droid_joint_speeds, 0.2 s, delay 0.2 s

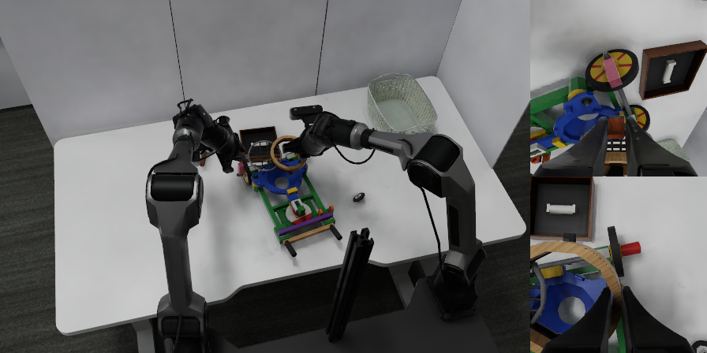R joints 40 112 -85 -24 47 53, 399 -58 130, 45 2 -89, -1 -100 -3, 8. L joints -10 112 -86 -31 56 -78, 414 113 139, 15 -48 -87, 97 -10 22, 13. Camera -433 230 1231, 57 -12 -81, -21 -98 0

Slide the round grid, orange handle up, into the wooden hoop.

[0.05, 0.06, -0.12, 0.00, 0.07, 0.03, 1.00, -0.04, 0.01, 0.01, -0.03, -0.04, -0.01, 1.00]
